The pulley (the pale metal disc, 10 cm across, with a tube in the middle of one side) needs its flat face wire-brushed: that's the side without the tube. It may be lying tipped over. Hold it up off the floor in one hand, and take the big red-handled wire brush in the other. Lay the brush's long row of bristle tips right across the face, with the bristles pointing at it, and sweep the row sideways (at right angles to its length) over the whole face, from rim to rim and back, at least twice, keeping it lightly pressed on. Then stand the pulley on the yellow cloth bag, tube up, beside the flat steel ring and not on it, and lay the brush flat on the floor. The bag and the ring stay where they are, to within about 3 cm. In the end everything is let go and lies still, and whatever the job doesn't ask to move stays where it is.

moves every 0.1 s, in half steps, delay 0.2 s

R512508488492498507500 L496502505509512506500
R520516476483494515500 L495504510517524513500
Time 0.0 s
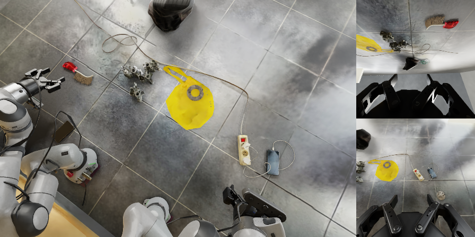C577 R560683222524589538585499447088e444655140 L352711357543554573415496553088e363663199

R533528461477492523500 L494506513523536519500
R546532453472490527500 L497506518526544519500
R559542450472488527500 L500504519527546521500
R562548448471488525500 L499502522527546521500
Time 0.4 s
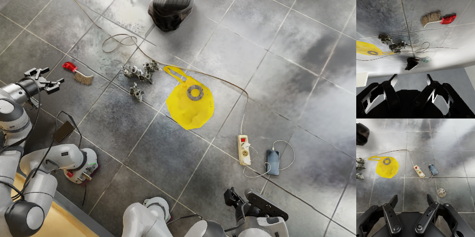C577 R562687218516593533586503448088e448652143 L350712357548551572423485562088e360661200

R549536461476490519500 L500500519519536516500
R548538459480490517500 L499500517519536516500
R546540456482490516500 L498502515519538516500
R536530459487492513500 L498500513517532516500e472470547
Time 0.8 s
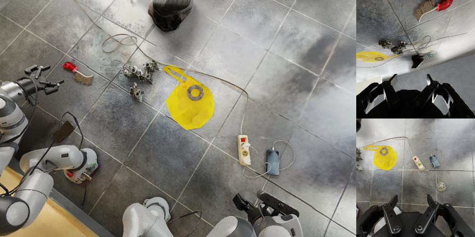C577 R569695212504597523587508451088e457647150 L350713359556547568437472572088e353657205

R540538455488492512500 L497504511517536516500e471468553
R542544453488492512500 L497506511518540517500
R534534460491492508500 L496504509514534515500
R537540457491494508500 L496506512515536517500
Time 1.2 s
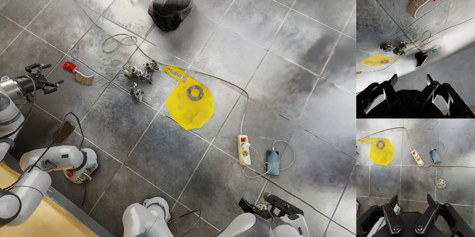C577 R575703206498598518587510453088e463645154 L350714359564546562451461578088e349653211

R540544455492494507500 L497506511518540517500
R535534462494494506500 L497504511514534515500
R543542460498494504500 L495508510516536514500
R550546458 L495510510517540516500
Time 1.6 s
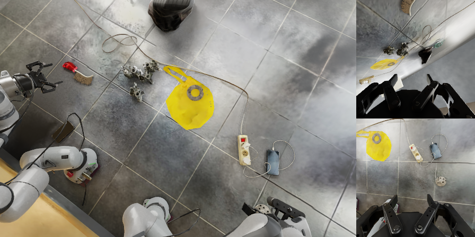C577 R578710200493599515588513453088e468644158 L350715360570546555467453581088e345650217

R544536469 L495508508514534515500
R546542468 L495510510514538515500
R549548465506496499500 L496510509517542516500
R543540474506496499500 L495508508513536513500
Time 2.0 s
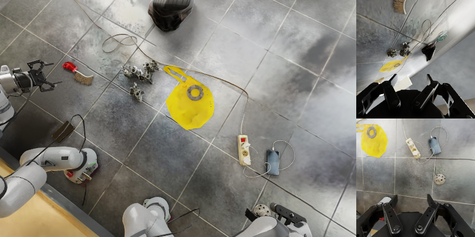C577 R583717193491599513588514454088e472643161 L349717361575546547482445582088e341647224

R545546466508496498500 L494510509513538513500
R548550464510498497500 L494512509514542515500
R542542472507498496500 L494510506513536513500
R545548466509498495500 L492512510513538513500
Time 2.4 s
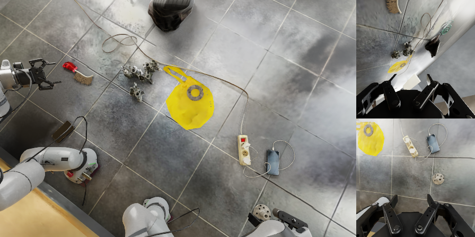C577 R588724188491598516588515455088e476643164 L350718361580548537500439579088e339645232

R548552464510498494500 L491516508514542515500
R541544471510498494500 L492512507512536512500
R543550462509498492500 L491514508512540512500
R546556460513498490500 L491516508513544513500
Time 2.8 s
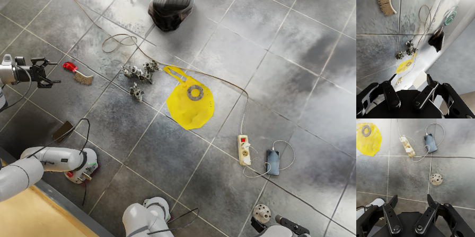C577 R593732182492598520588516455088e481643168 L349720362582550527516434574088e338643241

R541546468511498491500 L490514506510538513500
R543552460513498490500 L487516510510540513500
R547556455513498487500 L487518510513544513500
R542546461510500489500 L488514507509538511500
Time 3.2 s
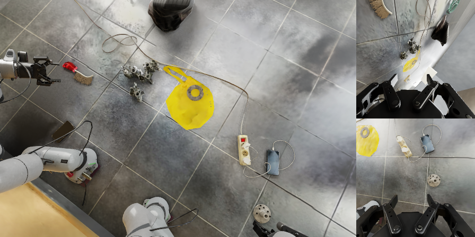C577 R599740176495596527589516457088e487644173 L349723363584553514533431565088e338642252

R545554451512500488500 L486516511510540513500
R549558449515500486500 L486518511512544512500
R544548457513500487500 L486514508509538511500
R549552449512500486500 L485518509509540511500
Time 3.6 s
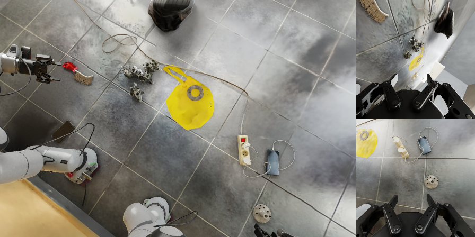C577 R603747172499594534589516457088e493645178 L348725364583556503545430555088e339643261

R556556450515500482500 L483520510509544511500
R551544460513500483500 L484516508508538509500
R551552457517500482500 L481520511509542511500
R554556458521500480500 L481522514511548510500
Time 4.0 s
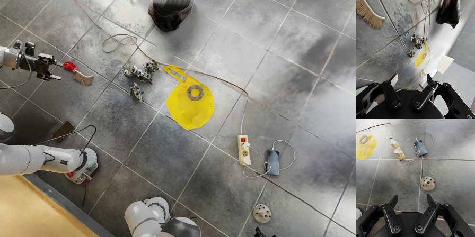C577 R608756165506590542589514457088e503650183 L347728365580560491558429541088e340645272

R556560461526500477500 L477524516512556512500
R552564462529500478500 L476528522512558512500
R545562470530498477500 L475532524512560512500
R545556477532498476500 L474532527512560512500
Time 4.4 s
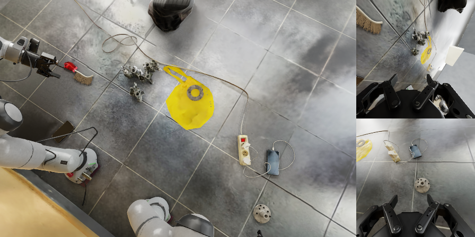C577 R613764160515585551589510456088e511654183 L345731367574564479567430524088e342647281

R543550486531498474500 L470532528511560510500
R540546490531498474500 L467530530510560508500
R537544496531498474500 L463530532510560508500
R535542500533498473500 L460532534509560506500
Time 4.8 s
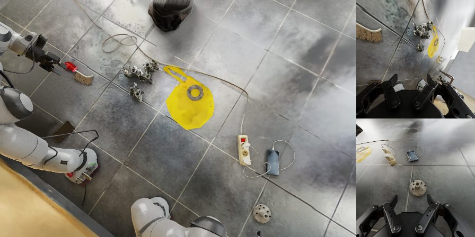C577 R617774157525574563590507456088e521661179 L343736371563569465574432500088e344653293

R532540506533500473500 L459532537510560505500
R529540508532500471500 L457532538509560504500
R523524507524500478500 L457532540509560504500
R518510503514498484500 L455532541509560504500
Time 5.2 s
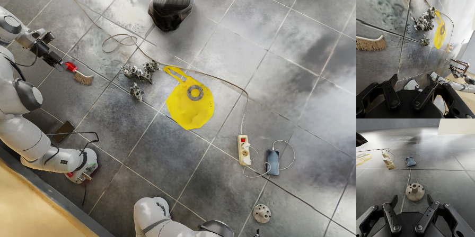C577 R620781157533560573590504456088e528667175 L339742376550573453572435475088e346660303

R517494501508498490500 L454532544511560503500
R518484503505498492500 L454532544510560501500
R515482502505498492500 L454532547510560501500
R513484502505498492500 L452534548512558500500
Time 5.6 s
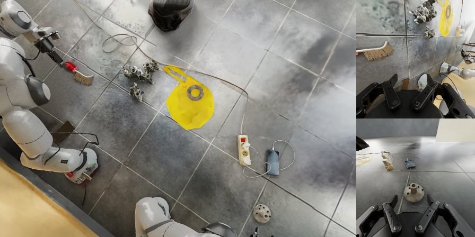C577 R621784158535556575590502456088e531671172 L334748382534577447563439452088e347667311

R510486501506498494500 L453536550511558498500
R510486501506498494500 L452538555512558497500
R510488501506498494500 L449542559515558498500
R509488499504500495500 L450544563517558497500
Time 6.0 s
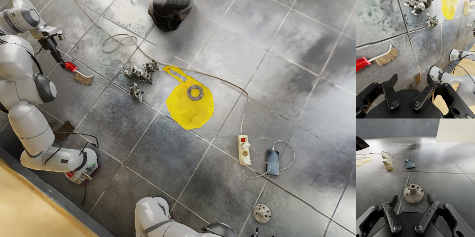C577 R621784158535556575590502457088e531671172 L328755389518580443544442431088e347674318

R509490499504500495500 L450546563519556496500
R509490499504500495500 L451546562519556496500
R509490499504500495500 L450546561520556495500
R509490499504500495500 L452544560520556495500
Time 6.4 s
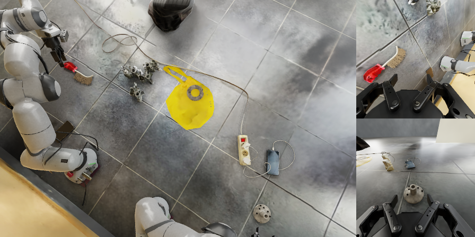C577 R621784158535556575590502457088e531671172 L323761396507584447525447419088e347679321

R509490499504500495500 L453544557521556492500
R509490499504500495500 L455544553521554492500
R506492499 L458548547522554489500
R502494499 L460550543522552489500
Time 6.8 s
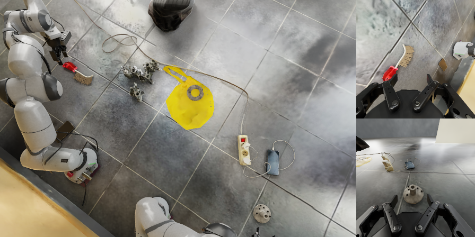C577 R622783158536554576590502456088e531671172 L317769405497590456500456410088e347681322

L463550536523552488500
L468548531525552487500
L473546526527550486500
L480538517527548486500
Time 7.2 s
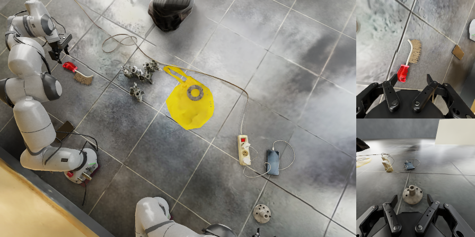C577 R622783158536554576590501456088e531671171 L311778414493595469475468409088e346681322

L489520502520536490500
L495514496520532490500
L500510493519530489500e477450462
L502510492519528489500e477452462
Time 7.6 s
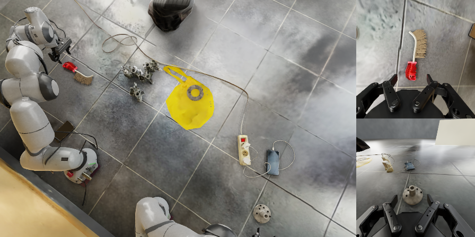C577 R622783158536553576590501457088e531671171 L307785418493598481457480412088e343680321

L502504487514522492500
L500502484513520494500
L503500486513520494500
L506502487515520493500
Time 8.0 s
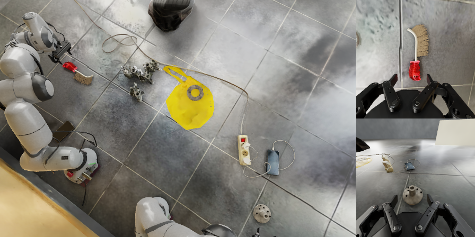C577 R622783158536553576590501457088e531671171 L307789420497599489447489416088e341677319

L506504487515520493500
L506504487515518491500
L508498486514514492500
L510492485510510494500
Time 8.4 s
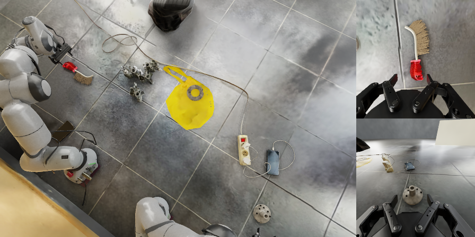C577 R622783158536553576590501457088e531671171 L306792420498600496440495420088e339675318

L510486485507506496500
L512484486504504495500
L513484487504502495500
L512484488
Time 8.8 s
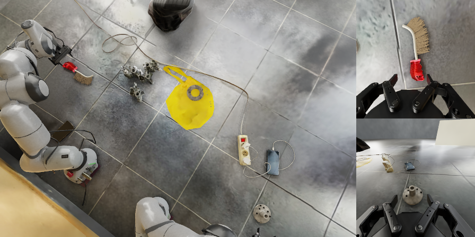C577 R622783158536553576590501457088e531671171 L306793420499600498438498422088e338674317

L509486488
L509486488
L509486488
L510486489
L510484489
L508484490
L508484490
L508486490
L507486489
L507486489
R505518523 L509510480503506498500
R511538545 L510534470503508498500
R512550554 L510544466503510498500
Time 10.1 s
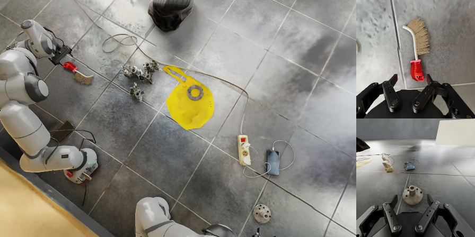C577 R622783158536553577590501457088e531671171 L306793420499600498437498422088e338674317

R514566554 L508552471502508496500
R514574546494500501500 L506550480503506498500
R514574538492500502500 L505546490503504498500
R510560524492502502500 L504532495e478506499
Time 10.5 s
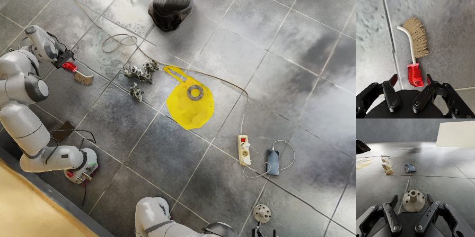C577 R625787167536550579590501457088e532673172 L307800416499600498435498424088e338675317

R512554516492502502500 L506528499e477506500
R513548511491502501500 L500522500
R515546510491500501500 L495520499
R514544508491500501500 L496518498
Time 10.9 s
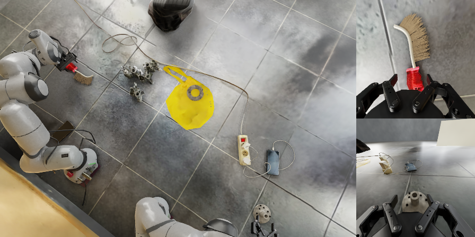C577 R626792172536550579590502457088e534675174 L308806415501600498434500424088e336676318

R513542506492500502500 L497514499
R512540504492500502482 L497512499
R512542504491502501482 L497512499
R511542507491502501485 L497514499
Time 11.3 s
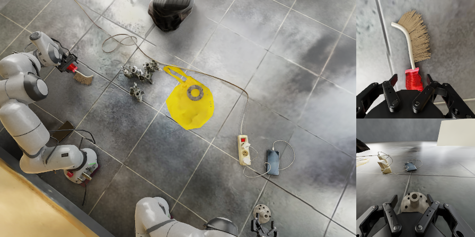C577 R627794174536550579590502457080e535677174 L308809415502600499435500424088e335678319

R511542507489500502495 L497514499e480504498
R508538505490500503500 L496510500e482502497
R507534500490500503500 L496504500
R507532496492500502500 L494500501
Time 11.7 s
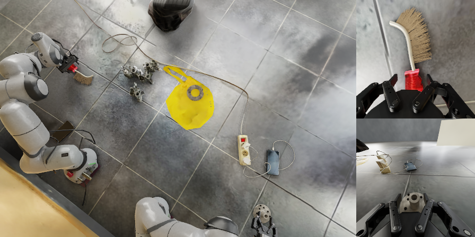C577 R627796176536550579590502457070e536677175 L308811415501600498434500425088e334679319

R506530494492502502500 L497498502
R506530494492502502500 L498498504
R505528492492502502500 L497498502
R505528492492502502500 L497498502
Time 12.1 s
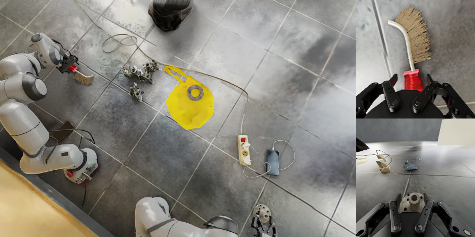C577 R628796176536550579590502457070e536678175 L308811415502600499434500425088e333679319

R505528492492502502500 L497498502
R505528492492502502500 L497498502
R505528492492500502500 L497498502
R503528493492500502500
R504526495492500502500
R503522498494500501500
R503520498494500501500 L500500496
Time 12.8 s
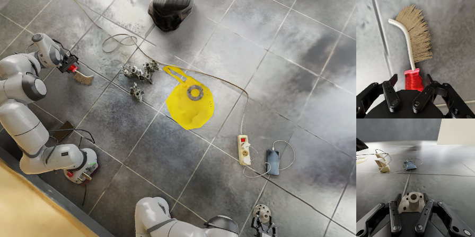C577 R628797175536551578590502457070e536678175 L308811415500600500434500425088e333679319

R503518498494500501500 L500498496
R503518498494500501500 L501498497
R503518498494500501500 L501496497
R503518498494500501500 L502496499
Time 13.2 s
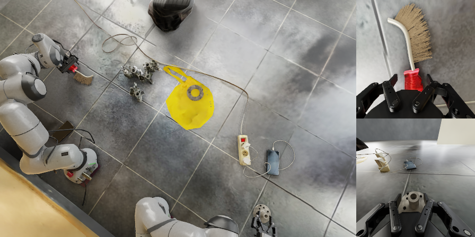C577 R628797175536551578590501457070e536679175 L307811415500600500434500425088e333679319

R503518498494500501500 L502496499
R502516499 L501496497
R502512499 L501496497
R501506497 L501496497
R500502496 L501496497
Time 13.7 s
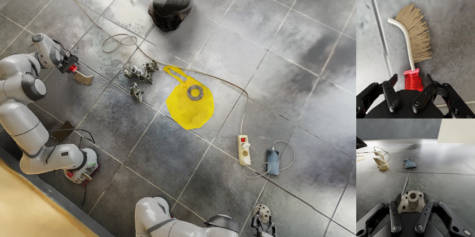C577 R628799176536553577590501457070e537679176 L308811415500600500434500425088e333679319

R499500494 L501496497
R499500494 L500494500
R499500494 L500494500
R499500494 L500494500
R500500496 L500494500
L500494500
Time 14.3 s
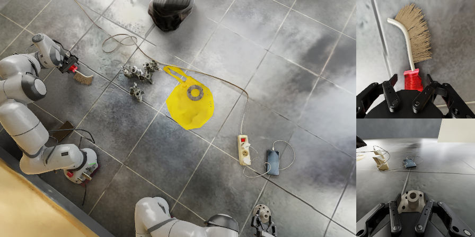C577 R628800175536553577590501457070e537679176 L308811415500600500434500425088e333679319

L500494500
L501496497
L501496497
hold
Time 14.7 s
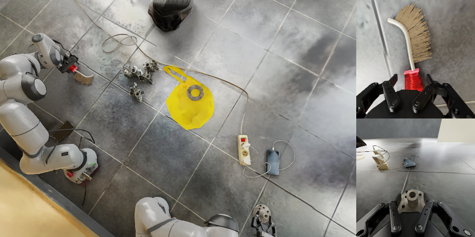C577 R628800175536553576590501457070e537679176 L307811415500600500434500425088e333679319

hold
hold
L501500497
R500498500500500500460 L501500497499500498460
R500498500500500500460 L501500497499500498460
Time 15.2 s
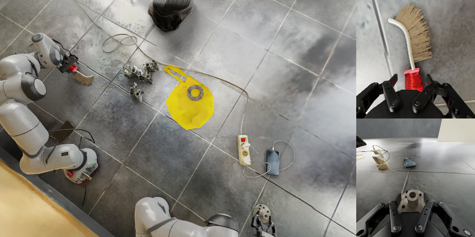C577 R628800175536554576590501457070e537679177 L307811415500600500434500425088e333679319

R500498500500500500460 L501500497499500498460
R498498501500500500460 L502500496499500498460
R498498501500500500460 L502500496499500498460
R498498501500500500462 L502500496499500498460
